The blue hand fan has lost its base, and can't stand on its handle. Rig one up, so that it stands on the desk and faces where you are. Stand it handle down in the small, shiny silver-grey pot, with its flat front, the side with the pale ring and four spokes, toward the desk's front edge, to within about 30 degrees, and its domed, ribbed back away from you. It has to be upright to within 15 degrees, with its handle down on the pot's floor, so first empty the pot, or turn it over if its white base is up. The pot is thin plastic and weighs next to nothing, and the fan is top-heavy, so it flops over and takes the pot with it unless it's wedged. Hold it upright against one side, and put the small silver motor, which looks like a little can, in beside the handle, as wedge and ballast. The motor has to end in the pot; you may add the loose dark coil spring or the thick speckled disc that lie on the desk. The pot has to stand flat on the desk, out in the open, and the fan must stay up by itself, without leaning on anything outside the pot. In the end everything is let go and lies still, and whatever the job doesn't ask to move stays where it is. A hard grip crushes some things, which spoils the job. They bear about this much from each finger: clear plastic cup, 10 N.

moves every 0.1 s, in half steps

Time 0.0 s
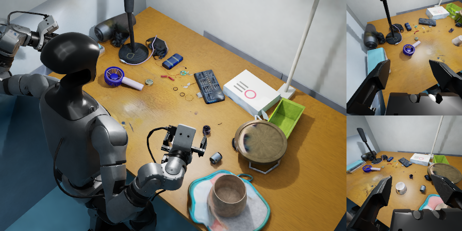C553 R511722405528528592595506469080e466733351 L410726495572560534544497410080e360722454

R497524514490488499500 L516518496495508488500
R497548526478474498500 L532536495490516477500
R494578541464460498500 L565554487478526466500
R493596547457450496500 L587566483468532463500e517548510
R489608547455446495500 L606564477458534466500e525540530
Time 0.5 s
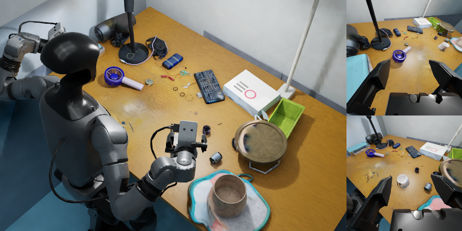C553 R510736413506546588600502493080e472730352 L421735493587546515528477407080e363731456

R488610543455444495500 L612560475453534469500
R484610540455442493500 L620546474451532473500
R484610536455442493500 L620548472446532479500
R483600528459450492500 L620542472442536486500
R484590520465458493500 L618540474441538492500
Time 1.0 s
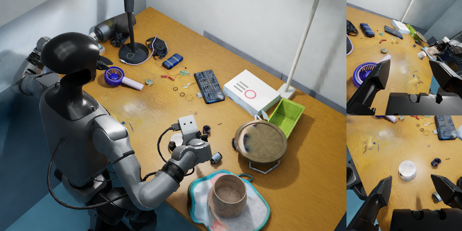C553 R507758421476572565594501533080e485726357 L447743490594526479498441419080e376738469

R489558509479474496500 L618536472442538500500
R494528503490488497500 L618534470440540502500
R500506500 L615532462438540506500
R502496504 L613526466443536508500
R502494504 L608524459443532516500
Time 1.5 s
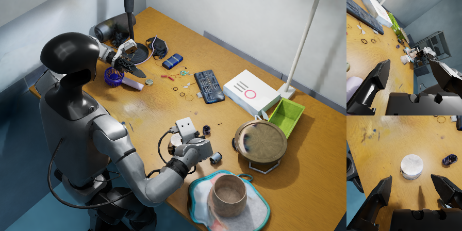C553 R506764421471576558592504540080e488726360 L475747483584508446479413455080e404739482

R504492504 L608512459446528518500
R502492504 L592500460454522519500
R504494504 L575496462460516520500
R502496504 L540492480477508512500
L517494490490504505500
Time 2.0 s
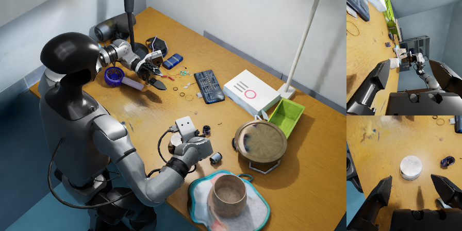C553 R506763422472576558591502541080e488725360 L491749476576499435488402487080e428732482

L502490502
L506480495503504494500
L508478495505504493500
L508478495505506493500
L506480495503504494500
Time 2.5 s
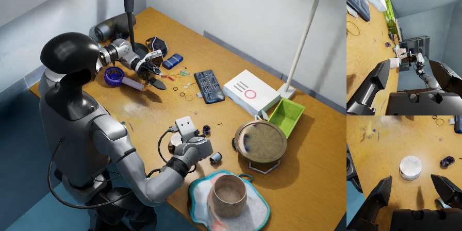C553 R506763422472576558591502541080e488725360 L491748476576499435487402487080e429731482

L502492498
hold
L500496502
hold
hold
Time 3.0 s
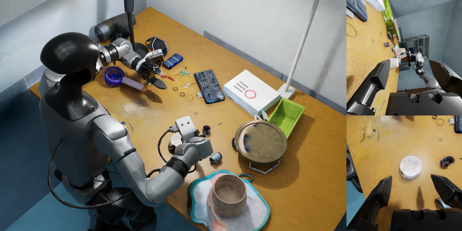C553 R506763422472576558591502541080e488726360 L492747476575498434486402486080e429731482

hold
hold
R497514512
R496528522
R494528519
R491532511
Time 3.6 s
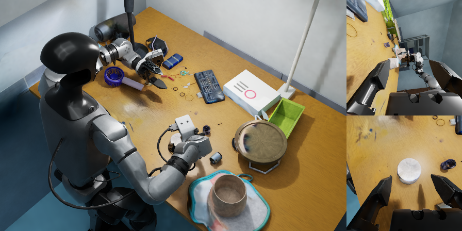C553 R506765425473576559591501541080e489727362 L492747476575498434486402486080e429731482

R491528513
R491522511
R491522509
R491520509
R491520511
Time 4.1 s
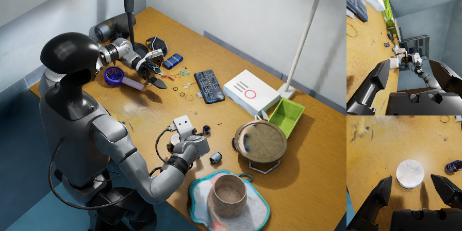C553 R505770428473577558591501541080e490730363 L492747476575499434486402486080e429730482

R495514507
R495514507
R493514507
R491516509
R493516509
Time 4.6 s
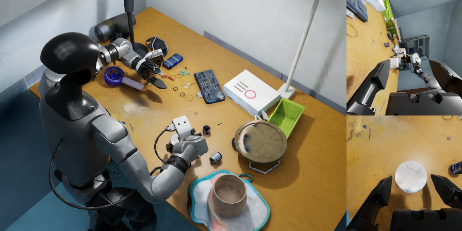C553 R504772429473577558591501541080e490731365 L492747476575499434486402486080e429730482

R493512507
R494508503
R496506500
R496504500500500502479
R496504502500500502479
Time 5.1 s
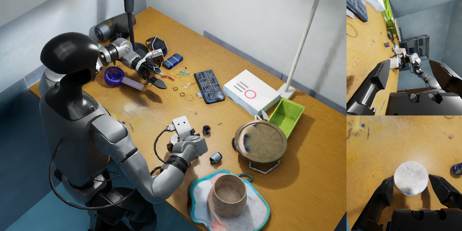C553 R504773430473577558591502541066e490732365 L492747476575499434486402486080e429730482

R494502503500498502488
R496502500
hold
hold
hold
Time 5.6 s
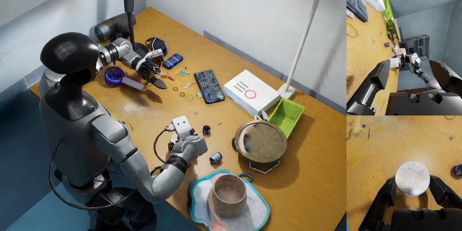C553 R503774430473577558591502541060e490732365 L492747476575499434486402486080e429730482

hold
hold
hold
R500500500500500502504
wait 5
R500498502502500498494
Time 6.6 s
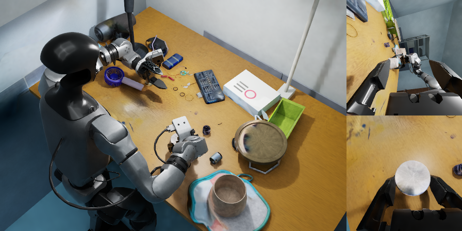C553 R503774430472577558591503541063e490732365 L492747476575499434486402486080e429730482

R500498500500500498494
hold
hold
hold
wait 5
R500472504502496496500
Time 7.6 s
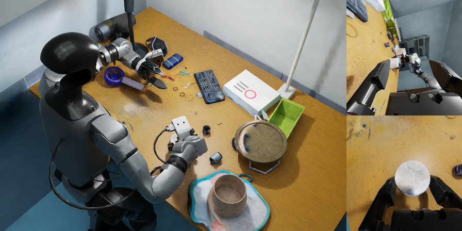C553 R503773430473577558591502541060e491731365 L492747476575499434486402486080e429730482

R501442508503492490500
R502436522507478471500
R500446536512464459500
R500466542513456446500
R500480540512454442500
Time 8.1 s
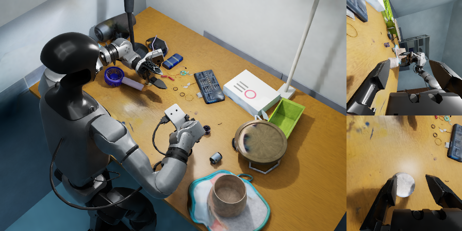C553 R504763435482580558578476558058e494727366 L492747476575499434486402486080e429730482

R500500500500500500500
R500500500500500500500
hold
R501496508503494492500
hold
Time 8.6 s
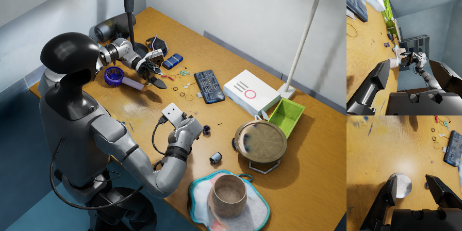C553 R504762436483580558575472560058e494727366 L492747476575499434486402486080e429730482

hold
hold
hold
R499504494497506510522
R499506488496514521522
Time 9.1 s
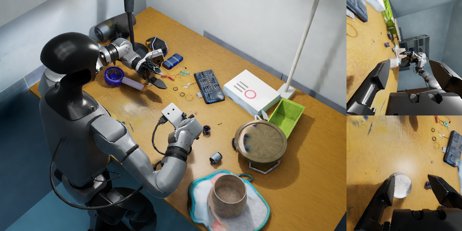C553 R504763436483580557576473560073e494727366 L492747476575499434486402486080e429730482

R500510478492526537513
R499510474493534547500
R500516478492532543500
R500522482495526535500
R501530490496514521500
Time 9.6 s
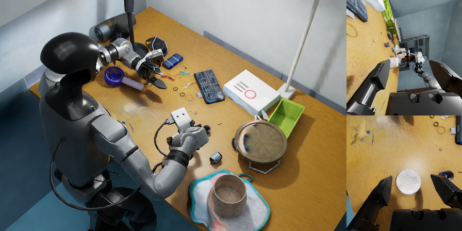C553 R505766432474577558590497544079e492729366 L492747476575499434486402486080e429730482

R499536494499508510500
R498540498
R500542500
R500530498
R500516498
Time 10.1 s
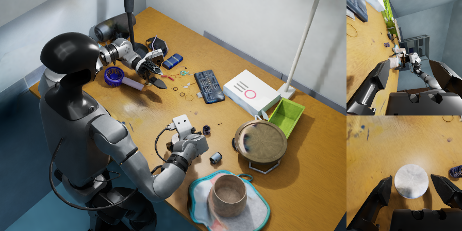C553 R504773431473577558591500542079e491732366 L492747476575499434486402486080e429730482

R500504500500500500478
R498502500498500502478
R498502500500500502487
hold
hold
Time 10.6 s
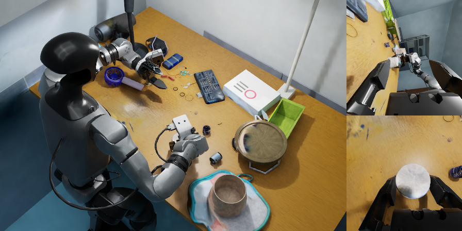C553 R504773431473577558591500542060e491732366 L492747476575499434486402486080e429730482

hold
R500498498
R500494498
R500494498
R500494500
R498494500
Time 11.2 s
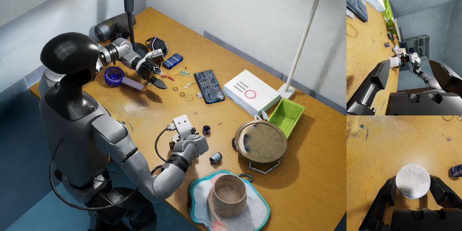C553 R504773431473577558591501541060e491732366 L492747476575499434486402486080e429730482

R500494500
R500494500
R500496500
hold
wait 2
R498470504501494494500
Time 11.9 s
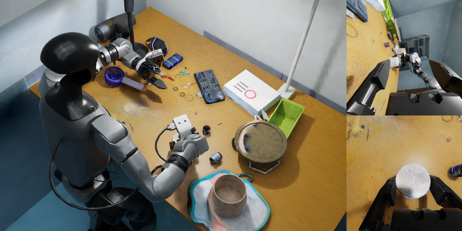C553 R504772431473577558591500542060e491732366 L492747476575499434486402486080e429730482

R499442508503490488500
R500440522505478469500
R501454534510466457500
R504474540510458445500
R504486538510456443500
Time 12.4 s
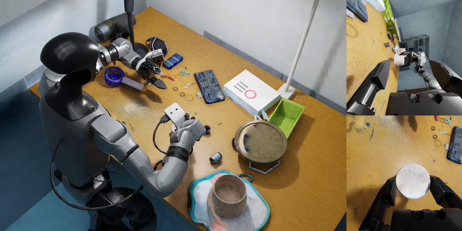C553 R504762437481579558576475560060e494727367 L492747476575499434486402486080e429730482

R502490536512456440500
R502490536512458440500
R500490536512456438500
R502490538512456438500
R502490536512456438500
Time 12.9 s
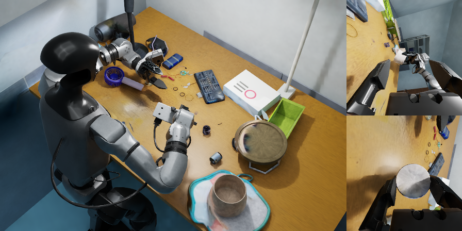C553 R504759444497579562535443575060e497725370 L492747476575499434486402486080e429730482

R502490536512456438500
R499490534510456441500
R499488534510456441500
R499488534510456441500
R499488534512456438500
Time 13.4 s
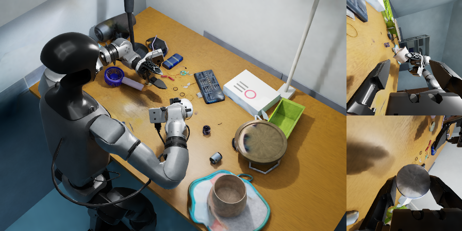C553 R504756452508572569482433572060e499724373 L492747476575499434486402486080e429730482

R499488534512456438500
R501488534510456439500
R501488534510456441500
R499486534510456441500
R499488534508456441500
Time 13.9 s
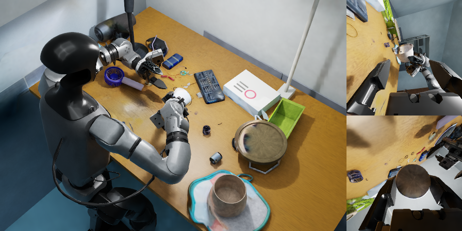C553 R503753459512562578437444554060e501724376 L492747476575499434486402486080e429730482

R497484534508454441500
R499486534508454441500
R499486534508456441500
R501488530507462447500
R501488526505468455500
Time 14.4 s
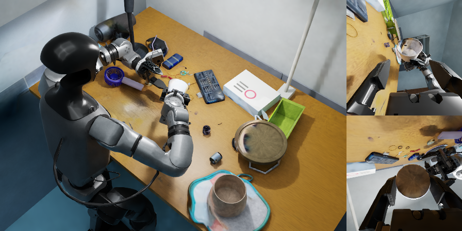C553 R502749466508551585406476523059e503723381 L492747476575499434486402486080e429730482

R504494516503482474500
R503498510503492486500
R503498506
R503496506
R501496506
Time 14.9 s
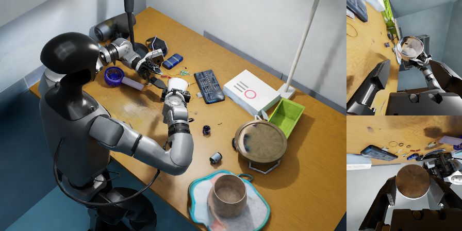C553 R502749467507550586402487515059e503722382 L492747476575499434486402486080e429730482

R501496506
R502496504
R502496502
hold
hold
L516494480504498498500
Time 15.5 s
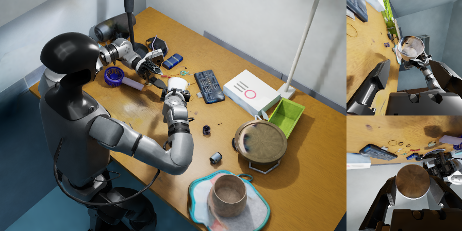C553 R502748468507549587402487515059e503723382 L492748476575500434486402485080e429731482

L531488465508496495500
L527484465503496494500
L531476469501500492500
L530486475
L531496473
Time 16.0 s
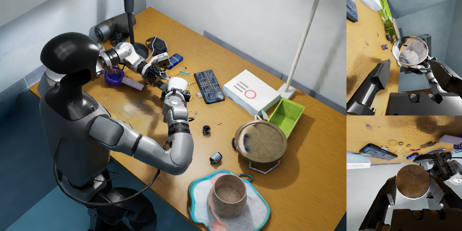C553 R502748468507549587402487515059e503723382 L497746469576500434484403482080e429735480

L520496484
L517496488
L517496488
L516496484
L515496488
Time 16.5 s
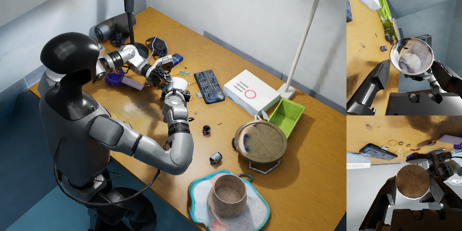C553 R502748468507549587402487515059e503723382 L501746466576500435484403482080e432735478

L513494489
L513496489
L513498489
L511496491
L507498493
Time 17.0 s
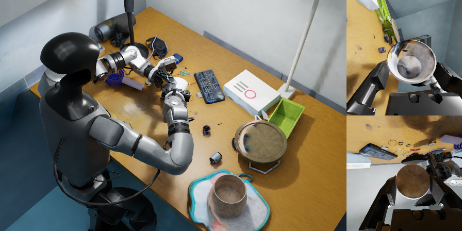C553 R502748468507549587402487515059e503723382 L504746465576500435484403482080e433735477

L504498496
L502498496500500500480
L502498496498500500480
L502496496498500498489
L499496494
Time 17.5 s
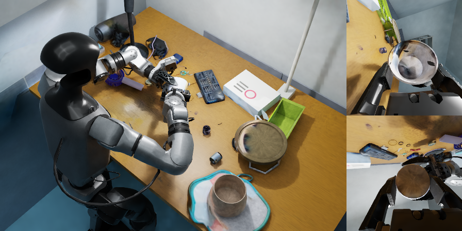C553 R502748468507549587402487515059e503723382 L504746465577500436485403481064e433735477

L499496494
L502496496
L500496496498502500507
hold
hold
